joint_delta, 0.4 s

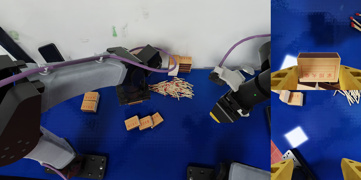R joints -11 79 61 -83 -23 -59, 187 -201 141, -10 42 -90, 69 -62 -37, 61. L joints -39 94 59 -51 -5 -55, 238 58 58, 12 2 -99, 29 -96 1, 49. Camera -12 -13 619, 45 11 -89, 11 -99 -7

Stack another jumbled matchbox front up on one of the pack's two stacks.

R967496467704645521501 L768358424441540934493
